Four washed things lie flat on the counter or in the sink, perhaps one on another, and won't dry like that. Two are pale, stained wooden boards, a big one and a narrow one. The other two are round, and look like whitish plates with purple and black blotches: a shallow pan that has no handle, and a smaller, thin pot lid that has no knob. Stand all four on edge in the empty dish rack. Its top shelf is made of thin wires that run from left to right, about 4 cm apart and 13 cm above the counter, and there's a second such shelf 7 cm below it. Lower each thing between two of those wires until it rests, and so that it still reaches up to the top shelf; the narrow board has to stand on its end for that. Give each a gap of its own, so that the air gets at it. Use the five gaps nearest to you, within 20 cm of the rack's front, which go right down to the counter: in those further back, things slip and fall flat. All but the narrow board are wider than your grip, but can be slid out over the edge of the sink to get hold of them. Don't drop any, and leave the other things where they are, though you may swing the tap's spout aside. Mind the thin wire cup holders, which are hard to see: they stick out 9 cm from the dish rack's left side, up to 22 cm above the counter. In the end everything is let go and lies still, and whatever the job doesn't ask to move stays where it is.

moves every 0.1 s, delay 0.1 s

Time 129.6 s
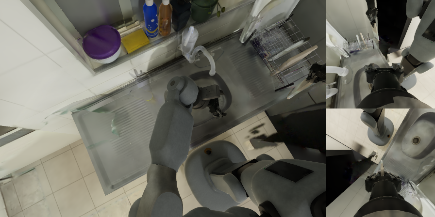C579 R658683315527596502421521557014e694573254 L571693292573569503504500400085e495612207

R532499515500511496490e480492495
R532499516501510497490
R531501517502510498490
R529504519502510500490
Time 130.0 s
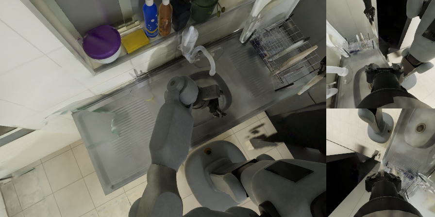C579 R671683321532595499431524568014e690572253 L571693292573569503504500400085e495612207

R528507520502510501490e497501507
R527509521503509503490e498501506
R527509521504509503490
R525510522504509505490
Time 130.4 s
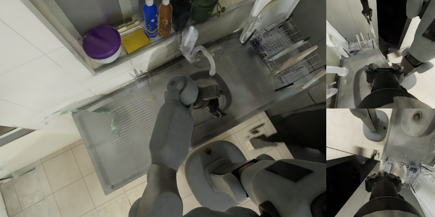C579 R682685329530596499440520578014e691573256 L571693292573569503504500400085e495612207

R523513523504509506490
R521512522504508506490
R517510518504506505490
R514508515504505505490
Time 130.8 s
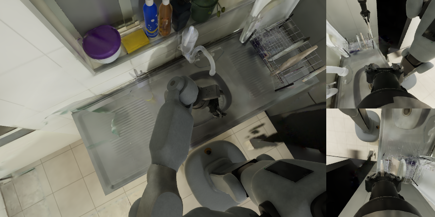C579 R690689337523597501447512584014e696576259 L571693292573569503504500400085e495612207

R508505508502503503490
R507504507501503502490
R506504508501503502490
R507505508502503502490
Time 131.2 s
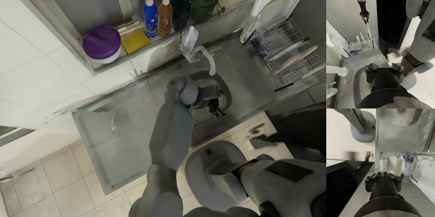C579 R694692342518598504451506587014e700578261 L571693292573569503504500400085e495612207

R506504506502502502490
R506503505
R505503505501502502490
R505503506501502502490
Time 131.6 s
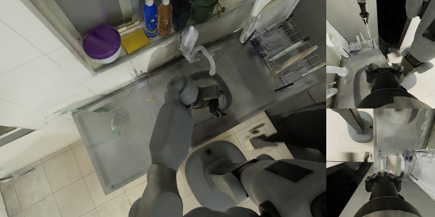C579 R696693344516599505454503589014e702579261 L571693292573569503504500400085e495612207

R505503505501502502490
R502501503
hold
hold
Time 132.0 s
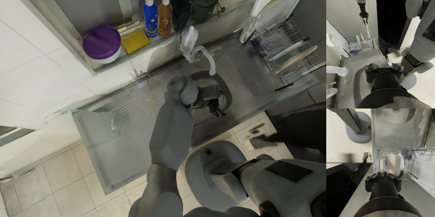C579 R698694346515599506455501589014e703580262 L571693292573569503504500400085e495612207

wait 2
R500514500
R500528500
R501536496
R500535496
R500534497
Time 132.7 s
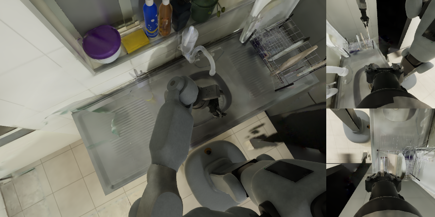C579 R697704347514599507455500590014e705583266 L571693292573569503504500400085e495612207

R500535497
R500535497
R500533497
R500521498e506511511
